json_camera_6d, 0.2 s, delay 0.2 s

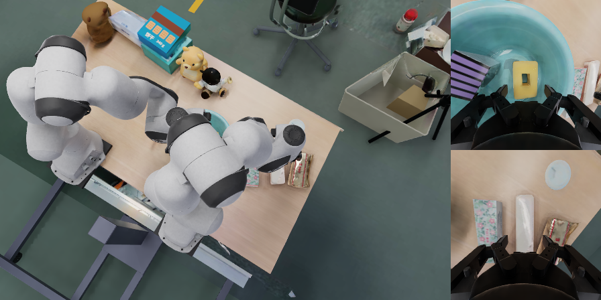R 205 39 1439, 0 25 97, 100 -1 0, 80. L -68 -21 1461, 24 24 94, 97 2 -26, 85. Camera 1468, 0 -25 -97
{"right": {"position": [0.205, 0.039, 1.439], "rotation": [-0.006, -0.967, 0.254, 1.000, -0.006, -0.001], "gripper": 0.080}, "left": {"position": [-0.068, -0.021, 1.461], "rotation": [0.081, -0.971, 0.224, 0.967, 0.022, -0.255], "gripper": 0.085}}

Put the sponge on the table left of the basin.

{"right": {"position": [0.205, 0.039, 1.439], "rotation": [-0.006, -0.967, 0.254, 1.000, -0.006, -0.001], "gripper": 0.080}, "left": {"position": [-0.059, -0.014, 1.481], "rotation": [0.081, -0.970, 0.228, 0.960, 0.014, -0.279], "gripper": 0.085}}
